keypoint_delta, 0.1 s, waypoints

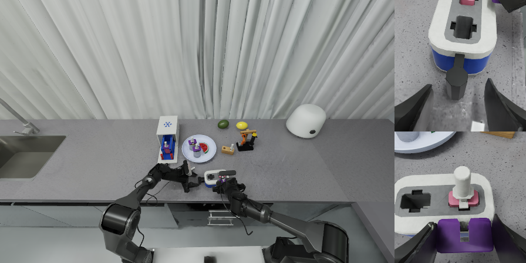R 118 736 342, -8 71 70, 100 3 9, 49. L -25 770 371, 75 65 14, 17 1 -98, 49. Camera 822, -2 73 68, 100 2 0

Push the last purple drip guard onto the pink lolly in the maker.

R499501500543501503459498496 L512511504504496497499499505
